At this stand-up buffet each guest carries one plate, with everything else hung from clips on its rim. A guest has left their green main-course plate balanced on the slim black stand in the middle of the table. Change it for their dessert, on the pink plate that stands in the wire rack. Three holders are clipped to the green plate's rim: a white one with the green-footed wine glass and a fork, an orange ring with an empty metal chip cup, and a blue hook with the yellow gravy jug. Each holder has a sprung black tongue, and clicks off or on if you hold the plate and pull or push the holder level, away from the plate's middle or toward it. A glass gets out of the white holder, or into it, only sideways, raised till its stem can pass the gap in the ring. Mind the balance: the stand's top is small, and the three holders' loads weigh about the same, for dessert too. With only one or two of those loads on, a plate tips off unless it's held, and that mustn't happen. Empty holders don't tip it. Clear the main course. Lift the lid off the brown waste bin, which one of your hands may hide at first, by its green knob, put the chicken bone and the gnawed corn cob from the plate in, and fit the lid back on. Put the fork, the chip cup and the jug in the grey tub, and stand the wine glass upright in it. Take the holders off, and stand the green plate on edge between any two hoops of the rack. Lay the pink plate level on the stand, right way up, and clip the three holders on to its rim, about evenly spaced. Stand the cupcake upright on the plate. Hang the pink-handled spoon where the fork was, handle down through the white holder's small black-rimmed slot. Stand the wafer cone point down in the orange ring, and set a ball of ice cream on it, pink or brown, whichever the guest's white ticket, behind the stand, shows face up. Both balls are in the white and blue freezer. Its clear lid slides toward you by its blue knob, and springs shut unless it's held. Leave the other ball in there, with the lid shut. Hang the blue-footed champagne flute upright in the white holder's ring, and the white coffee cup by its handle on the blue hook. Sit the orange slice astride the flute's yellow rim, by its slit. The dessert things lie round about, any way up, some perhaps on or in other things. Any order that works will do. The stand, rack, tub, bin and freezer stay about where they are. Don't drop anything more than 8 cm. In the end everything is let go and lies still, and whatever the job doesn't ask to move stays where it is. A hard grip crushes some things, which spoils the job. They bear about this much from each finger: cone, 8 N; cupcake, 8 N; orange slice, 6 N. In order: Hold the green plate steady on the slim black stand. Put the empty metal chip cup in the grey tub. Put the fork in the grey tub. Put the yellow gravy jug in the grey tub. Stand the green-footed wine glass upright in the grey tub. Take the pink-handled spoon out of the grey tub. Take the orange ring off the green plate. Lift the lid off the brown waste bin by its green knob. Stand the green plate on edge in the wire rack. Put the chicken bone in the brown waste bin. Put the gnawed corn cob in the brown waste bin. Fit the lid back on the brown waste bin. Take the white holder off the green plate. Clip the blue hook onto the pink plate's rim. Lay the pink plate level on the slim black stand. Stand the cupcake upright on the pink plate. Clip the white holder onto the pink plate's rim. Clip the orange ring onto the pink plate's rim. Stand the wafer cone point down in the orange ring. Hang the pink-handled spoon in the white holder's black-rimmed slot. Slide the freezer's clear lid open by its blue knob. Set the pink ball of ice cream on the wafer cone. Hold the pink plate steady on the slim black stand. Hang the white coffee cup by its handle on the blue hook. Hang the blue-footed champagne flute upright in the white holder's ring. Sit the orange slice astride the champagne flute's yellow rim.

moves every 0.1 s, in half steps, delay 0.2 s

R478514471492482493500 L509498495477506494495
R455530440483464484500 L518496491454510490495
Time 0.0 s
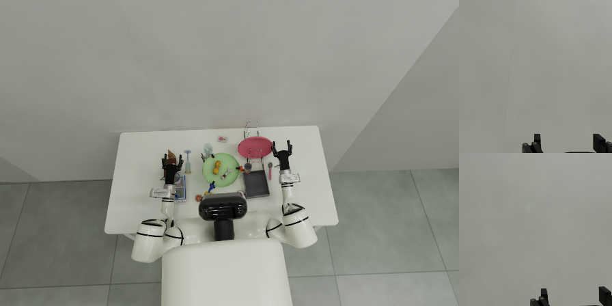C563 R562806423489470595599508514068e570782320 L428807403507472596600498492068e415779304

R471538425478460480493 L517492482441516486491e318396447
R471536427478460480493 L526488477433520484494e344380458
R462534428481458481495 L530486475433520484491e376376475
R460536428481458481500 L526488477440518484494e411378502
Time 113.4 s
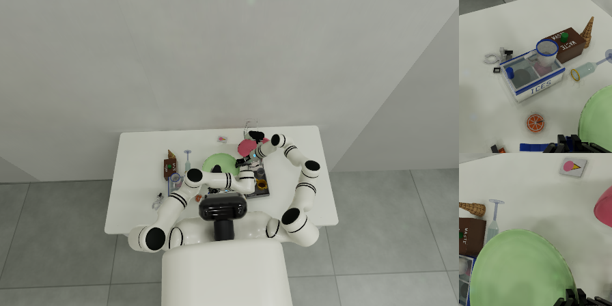C563 R507834401444583502580555523005e576748355 L473826365451584521541501591010e465739343

L485490497496508505491e499474507
L491486505496514505491
L482472517489530513491
L472460528483546520491
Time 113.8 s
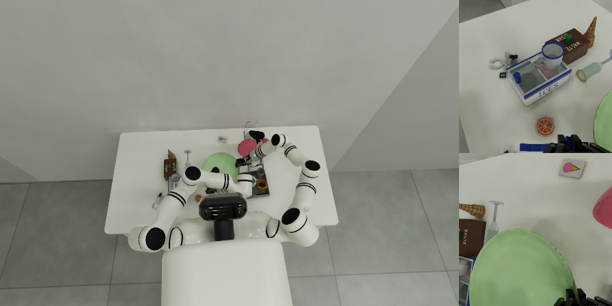C563 R507834401443582502580555523005e576748355 L470824364450584521547506588010e463736344

L468456546487550518491
L468458555489552513491
L469466578493554504491
L469474596496556497491
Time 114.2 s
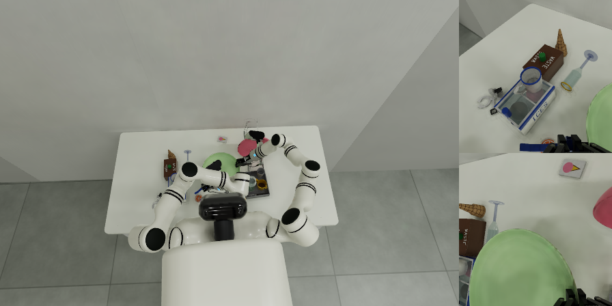C563 R507834401443582502580555523005e576748355 L465816372449580531575523562010e457730347

L469478609501554493491
L473484612501550488491
L474490609501550486491
L472496605501550484491
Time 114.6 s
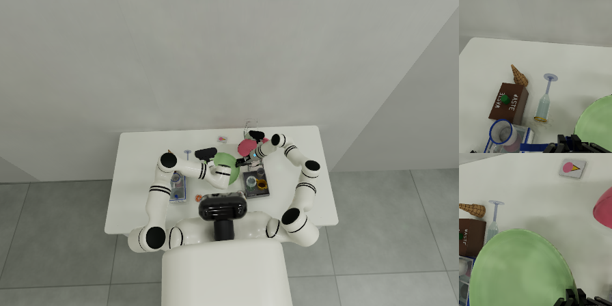C563 R507834401443582502580555523005e576748355 L461812393470583547595521524010e438723351

L473508587497552486491e379502473
L475518572497552486491e397512468
L483530554495552487491
L483534545496552488491
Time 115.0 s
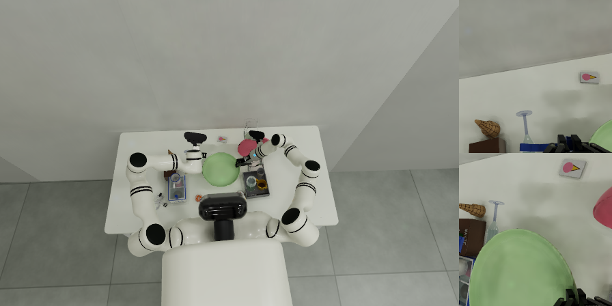C563 R507834401443582502580555523005e576748355 L457814411500586552598512481010e416721347

L491542530494548489491
L491528518495524491491
L499526512494520492491
L505520509496524493491
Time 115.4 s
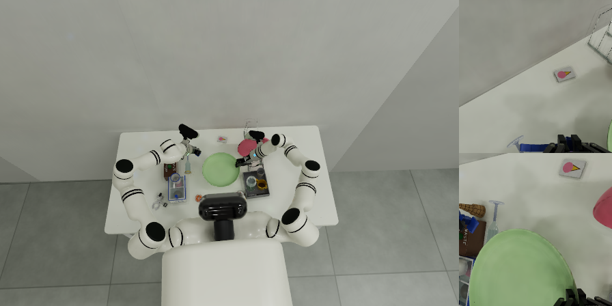C563 R507834401443582502580555523005e576748355 L454821418520587546586506450010e407726343

L496530509494524492491
L500526504494524494491
L501532506491522491491
L506528503494524494491
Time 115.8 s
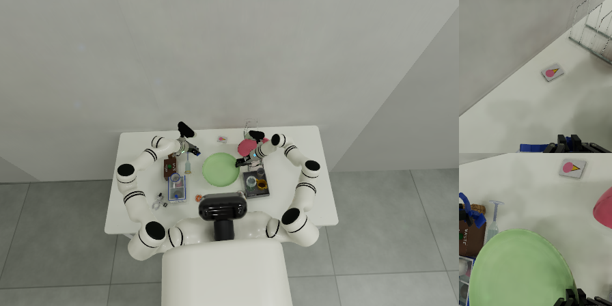C563 R507834401443582502580555523005e576748355 L454825421531587539573504432010e408734343

L512514496494506494491
L513502495
L504498503
hold
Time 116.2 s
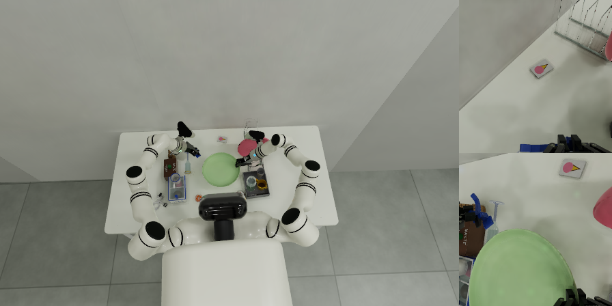C563 R507834401443582502580555523005e576748355 L454829421537587533566500425010e413740344

hold
L503498501
hold
hold
